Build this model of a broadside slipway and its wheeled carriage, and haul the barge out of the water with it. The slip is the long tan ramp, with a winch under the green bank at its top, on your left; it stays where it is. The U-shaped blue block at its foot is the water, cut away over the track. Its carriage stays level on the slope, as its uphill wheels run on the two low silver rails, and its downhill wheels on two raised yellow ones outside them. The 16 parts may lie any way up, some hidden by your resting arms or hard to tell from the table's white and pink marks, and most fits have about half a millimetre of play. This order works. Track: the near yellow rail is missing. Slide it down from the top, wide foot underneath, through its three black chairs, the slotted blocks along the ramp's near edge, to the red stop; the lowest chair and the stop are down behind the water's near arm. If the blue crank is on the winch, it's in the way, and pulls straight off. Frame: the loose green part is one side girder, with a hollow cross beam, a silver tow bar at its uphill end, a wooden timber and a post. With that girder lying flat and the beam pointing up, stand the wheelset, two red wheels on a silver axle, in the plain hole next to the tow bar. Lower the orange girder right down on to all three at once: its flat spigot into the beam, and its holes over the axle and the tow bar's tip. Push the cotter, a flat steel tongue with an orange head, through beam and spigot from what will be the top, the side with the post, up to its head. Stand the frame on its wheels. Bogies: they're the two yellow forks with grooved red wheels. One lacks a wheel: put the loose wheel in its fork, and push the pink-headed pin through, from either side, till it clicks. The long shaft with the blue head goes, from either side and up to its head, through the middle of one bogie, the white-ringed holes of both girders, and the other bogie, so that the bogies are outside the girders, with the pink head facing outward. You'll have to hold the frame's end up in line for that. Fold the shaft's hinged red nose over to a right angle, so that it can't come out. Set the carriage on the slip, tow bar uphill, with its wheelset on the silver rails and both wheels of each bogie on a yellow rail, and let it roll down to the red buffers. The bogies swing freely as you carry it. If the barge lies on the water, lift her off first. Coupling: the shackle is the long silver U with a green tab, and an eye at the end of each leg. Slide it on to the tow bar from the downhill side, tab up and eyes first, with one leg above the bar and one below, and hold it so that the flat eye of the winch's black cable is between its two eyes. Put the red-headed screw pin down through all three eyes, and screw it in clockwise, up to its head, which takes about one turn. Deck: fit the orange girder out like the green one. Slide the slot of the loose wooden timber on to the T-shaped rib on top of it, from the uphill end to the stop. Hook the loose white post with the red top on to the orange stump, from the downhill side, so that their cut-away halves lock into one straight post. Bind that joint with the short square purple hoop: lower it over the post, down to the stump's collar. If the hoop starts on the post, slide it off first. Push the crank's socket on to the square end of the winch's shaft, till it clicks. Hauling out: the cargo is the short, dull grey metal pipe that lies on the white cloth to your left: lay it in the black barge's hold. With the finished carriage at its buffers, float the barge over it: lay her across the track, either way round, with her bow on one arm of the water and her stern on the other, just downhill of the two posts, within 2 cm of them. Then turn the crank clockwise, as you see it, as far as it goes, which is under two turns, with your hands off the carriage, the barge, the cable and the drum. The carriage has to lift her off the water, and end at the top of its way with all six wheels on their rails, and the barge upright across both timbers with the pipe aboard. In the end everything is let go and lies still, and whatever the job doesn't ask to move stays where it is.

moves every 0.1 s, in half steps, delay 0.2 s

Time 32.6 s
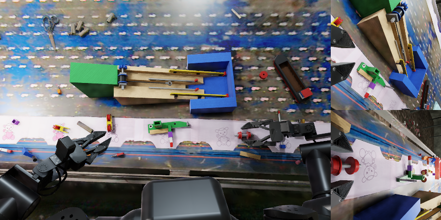C575 R567773285413549499499499600052e607702218 L433727279555565553569500428027e376632180

R496502500500500500477e506494502
R496500500500500500488e506494500
R500502496500500500488
R500500498500500500488
hold
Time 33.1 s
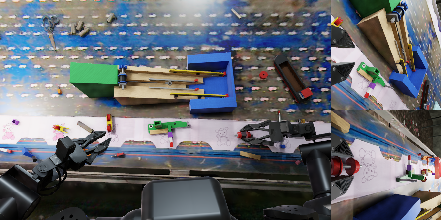C575 R566773285412548499499500600034e607701218 L433727279555565553569500428027e376632180

hold
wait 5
R500478500502498500490
R498454500
R494430502526484494490
R488420497547470489490
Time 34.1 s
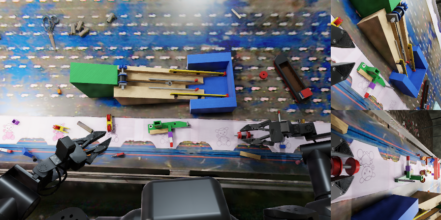C575 R566768286412548499499499600034e609699216 L433727279555565553569500428027e376632180

R480414501555464490490
R476418502557464490490
R466420506557462492490
R459422507555460490490
R449424513555460490490
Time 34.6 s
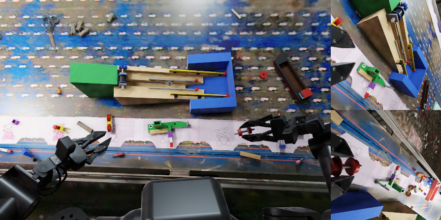C575 R561748285418557498468456584034e616693214 L433727279555565553569500428027e376632180

R445424516555458492490e486514527
R435434518555456492490e473524540
R424440523555456494490
R420450523553454494490
R416460520551454491490
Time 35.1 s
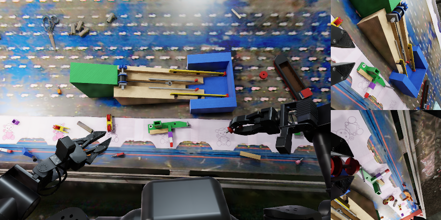C575 R546733288425566497438431538034e612694221 L433727279555565553569500428027e376632180

R410472522551452491490
R408480522551450493490
R406494522549448493490
R408504522547448493490
R410516520545448493490
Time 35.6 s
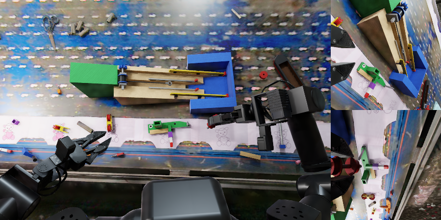C575 R526729292432573496429433477034e602698238 L433727279555565553569500428027e376632180

R412524520545448493490
R426544523553440490490e507434567
R420560523559428488490e494442564
R420576523563418486490e496438562
R420588525567410487490e498430564
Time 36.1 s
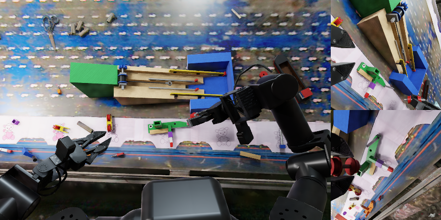C575 R509735295437577496440448439034e596693252 L433727279555565553569500428027e376632180

R428596521569400485490e496428562
R437604510569392485490e490434557
R452606495561392484490e487444549
R469608482553398482490e483458541
R488586475535426484490e486472527
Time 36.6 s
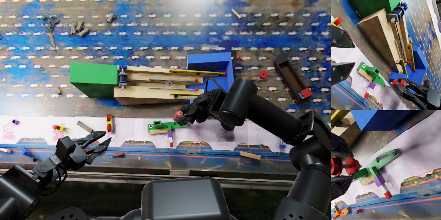C575 R495752302443582499475482405034e595685260 L433727279555565553569500428027e376632180

R498556478517458489490
R502522498508486495490
R498504502
hold
R496498502
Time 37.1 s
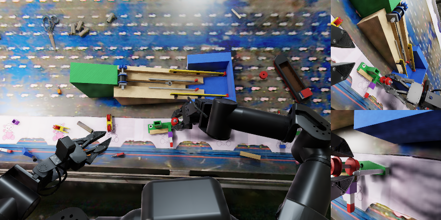C575 R494764298451587495510500400034e593680265 L433727279555565553569500428027e376632180

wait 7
R500502502
hold
hold
hold
hold
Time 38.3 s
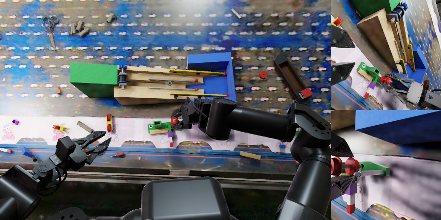C575 R494764299451587496510501400034e592680265 L433727279555565553569500428027e376632180

R500502500
R500506500
R500508500
R500510498
R500510496
R500510496
R500510498
R500510498
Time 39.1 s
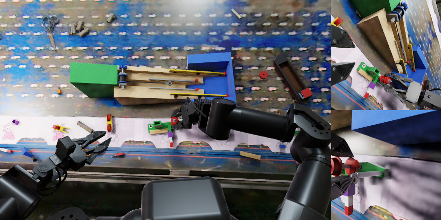C575 R493766299451587496510501400034e592681265 L433727279555565553569500428027e376632180

R500510498
R500510498
R500510498
R500508498
R500508498
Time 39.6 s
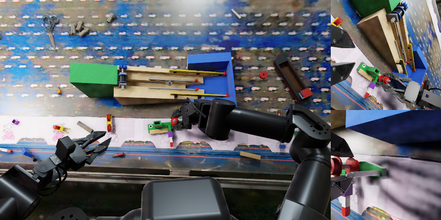C575 R493767299451587496510501400034e591681265 L433727279555565553569500428027e376632180

R500510498
R500508498
R500500500
hold
hold
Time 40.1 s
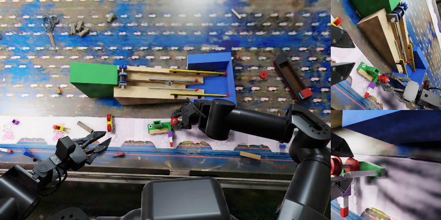C575 R493768299451587496510501400034e591682265 L433727279555565553569500428027e376632180

hold
R500500500500500500524
R500500500500500500524
R500500500500500500519
R500500500500500500507
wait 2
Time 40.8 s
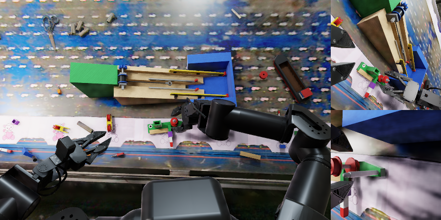C575 R493768299451587496510501400055e592681265 L433727279555565553569500428027e375632181

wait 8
R514478501 L486516495497506512500
R526456502 L473532490494512526500
R536442508 L457550487491522539509
R536440508 L447562482487528547509
R536440508 L443568482483532547512
R534442508 L447568480481534545508
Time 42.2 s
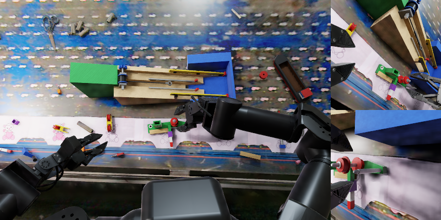C575 R499759299451587495510500401056e597677264 L423737275541581541558511419033e374632186

R528454508 L445568482479536545508
R522466505 L447568480477536543505
R514472503498514502500 L447570482475538538500
R510474503494528504500 L449572479471538536500
R510468499492544505500 L463558483476528526500
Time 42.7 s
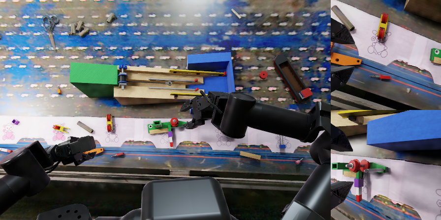C575 R504748300450587497506500400056e602673261 L407755270513598513523510403043e370637200

R516460495487556509500 L481542487483520517500
R520454493485560513500 L488522495491510507500
R526458496483562515500 L500510498
R531462492481564517500e530530446
R533466492481564519500e546508437
